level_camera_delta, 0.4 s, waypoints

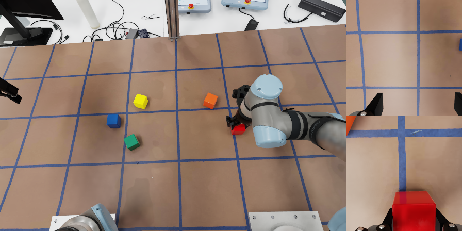R 235 770 294, 0 100 0, 100 0 3, 49. L -541 478 279, -1 100 0, 100 1 3, 88. Camera 808, -5 91 42, 100 6 0

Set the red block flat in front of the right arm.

R500493500500500500540 L500500501500500500500
